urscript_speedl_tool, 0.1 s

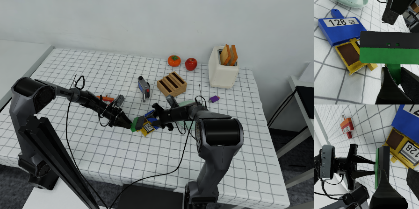R -22 672 446, -75 62 22, 53 77 -36, 35. L -128 708 442, 81 49 -31, -7 -44 -89, 20. Camera 766, 0 78 62, 100 -1 0

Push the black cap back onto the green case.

speedl(in_tool([0.016, 0.031, -0.012, -0.36, 0.18, -0.60]), a=5) # right
rq_move(164) # right
speedl(in_tool([0.014, -0.004, -0.024, 0.12, -0.04, -0.14]), a=5) # left
rq_move(255) # left
